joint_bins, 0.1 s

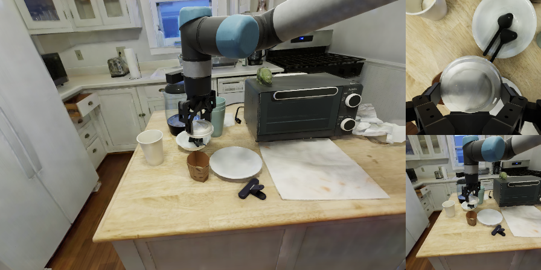R joints -179 -55 72 -111 -89 -9, 735 150 149, 6 2 -100, 18 -98 0, 80. Camera 319 460 405, 69 -53 -49, -64 -76 -7

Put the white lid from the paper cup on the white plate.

123 121 146 117 128 123 239
